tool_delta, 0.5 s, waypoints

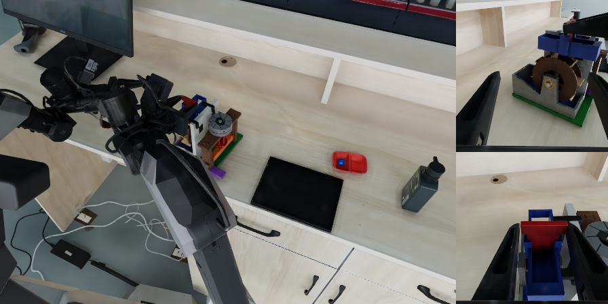R -87 539 580, 54 17 82, 84 -1 -55, 39. L -208 566 634, 99 -17 -1, -1 -1 -100, 80. Camera 704, 1 78 63, 100 -2 0

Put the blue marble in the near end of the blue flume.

R501500500500500500513 L500500500500500500501
